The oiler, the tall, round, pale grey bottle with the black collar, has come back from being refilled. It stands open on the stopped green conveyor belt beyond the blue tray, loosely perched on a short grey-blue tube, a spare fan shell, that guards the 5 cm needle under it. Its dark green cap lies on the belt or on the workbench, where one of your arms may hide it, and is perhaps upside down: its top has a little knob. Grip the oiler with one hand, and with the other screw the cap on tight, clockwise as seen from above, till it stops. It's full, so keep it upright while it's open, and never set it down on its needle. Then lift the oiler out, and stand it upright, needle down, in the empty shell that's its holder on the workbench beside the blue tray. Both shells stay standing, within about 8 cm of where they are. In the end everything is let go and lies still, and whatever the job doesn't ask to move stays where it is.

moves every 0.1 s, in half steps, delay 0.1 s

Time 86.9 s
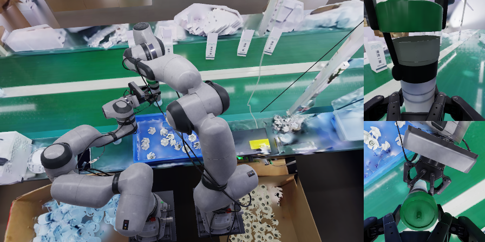C561 R451738446499600500412499548070e509648342 L456764449574526562564500424054e375704308

R504498496
R503498497
hold
hold
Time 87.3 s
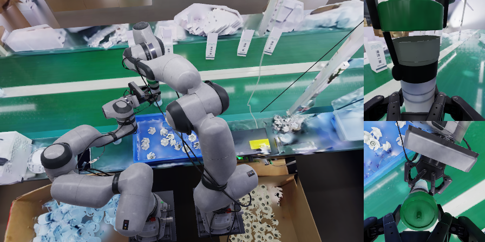C561 R452738446500600500413500549070e509648342 L456764449574526562564500424054e375704308

hold
R503500497
R503502497
R506504497
R506506497
R507514496
R507524496
R504536496
R503542497
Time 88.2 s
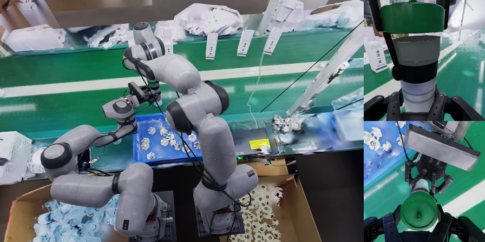C561 R452739445501600499413501549070e509649342 L456764449574526562564500424054e375704308

R503536500
R500536497
R500532497
R500528497
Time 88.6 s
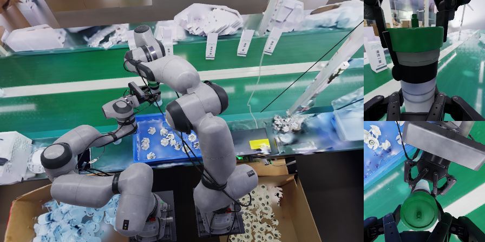C561 R453743446501600499413502549070e508650343 L456764449574526562564500424054e375704308

R500526497
R500528497
R500532497
R500532497
R500532497
R500532497503522503490
R500532497503544503490
R500532497503560503490
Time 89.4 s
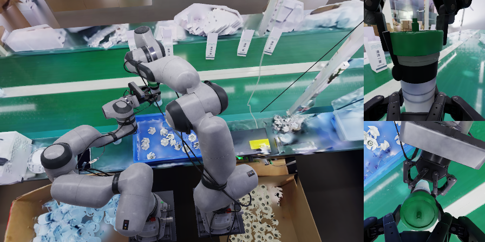C561 R453744446501600499416502554070e508650343 L456764449574526562565500424054e375704308

R500532497503568503490
R499532499501572504490
R499532499501574504490
R499532499501574504490
